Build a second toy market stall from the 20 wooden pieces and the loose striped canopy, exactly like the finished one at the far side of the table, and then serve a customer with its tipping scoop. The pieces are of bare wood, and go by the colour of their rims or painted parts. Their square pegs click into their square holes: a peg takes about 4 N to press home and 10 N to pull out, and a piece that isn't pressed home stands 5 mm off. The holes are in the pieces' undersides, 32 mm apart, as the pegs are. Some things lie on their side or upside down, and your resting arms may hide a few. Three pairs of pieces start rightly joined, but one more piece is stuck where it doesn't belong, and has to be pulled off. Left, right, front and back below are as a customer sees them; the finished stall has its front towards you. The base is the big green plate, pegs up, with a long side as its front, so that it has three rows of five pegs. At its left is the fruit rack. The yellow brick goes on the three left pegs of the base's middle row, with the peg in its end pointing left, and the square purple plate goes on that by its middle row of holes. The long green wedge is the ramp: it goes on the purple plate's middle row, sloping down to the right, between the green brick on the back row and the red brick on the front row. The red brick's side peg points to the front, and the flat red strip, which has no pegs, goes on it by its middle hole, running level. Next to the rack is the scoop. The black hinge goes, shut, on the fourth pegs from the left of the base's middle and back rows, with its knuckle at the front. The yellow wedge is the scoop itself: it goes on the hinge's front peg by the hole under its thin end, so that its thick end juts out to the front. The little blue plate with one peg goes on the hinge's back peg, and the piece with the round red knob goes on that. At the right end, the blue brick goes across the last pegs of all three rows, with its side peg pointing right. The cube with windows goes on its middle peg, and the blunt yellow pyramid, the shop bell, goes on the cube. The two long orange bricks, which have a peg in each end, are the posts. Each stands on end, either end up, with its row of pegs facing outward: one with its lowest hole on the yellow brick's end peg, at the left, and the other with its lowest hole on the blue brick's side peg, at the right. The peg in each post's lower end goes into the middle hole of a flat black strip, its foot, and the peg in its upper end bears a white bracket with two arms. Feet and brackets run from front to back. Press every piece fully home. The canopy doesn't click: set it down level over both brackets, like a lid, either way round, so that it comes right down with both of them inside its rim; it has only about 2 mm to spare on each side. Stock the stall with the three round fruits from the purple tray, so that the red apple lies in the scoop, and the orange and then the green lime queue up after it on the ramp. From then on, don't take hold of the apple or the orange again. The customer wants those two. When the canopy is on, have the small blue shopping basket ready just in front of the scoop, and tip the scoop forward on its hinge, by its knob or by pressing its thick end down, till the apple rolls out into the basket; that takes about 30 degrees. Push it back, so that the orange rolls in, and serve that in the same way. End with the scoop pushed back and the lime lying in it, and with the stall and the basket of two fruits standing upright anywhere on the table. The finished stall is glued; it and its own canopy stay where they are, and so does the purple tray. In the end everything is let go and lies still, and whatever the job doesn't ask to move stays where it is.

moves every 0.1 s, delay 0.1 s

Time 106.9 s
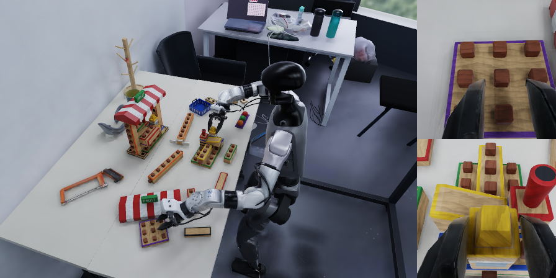C544 R503721487467550420408500538031e563688529 L452730379416550478474500597026e536702389

R504513503503501495490
R504513503503502495490
R504513503502501495490
R504513504502502495490
R504513504502502495490
R502504500500501497490
R499496498498500500490
R499497499498501500519
R500498499499501499519
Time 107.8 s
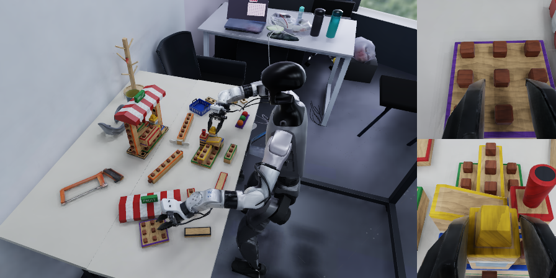C544 R503721487467550420408501539033e563688529 L452730379416550478474500597026e536702389

R499498499499500500514
R500498499
R499498500
R499497499
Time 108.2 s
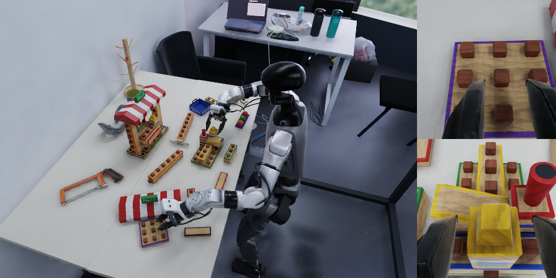C544 R503721487467550420408502539049e563688529 L452730379416550478474500597026e536702389

R499498500
hold
hold
hold
hold
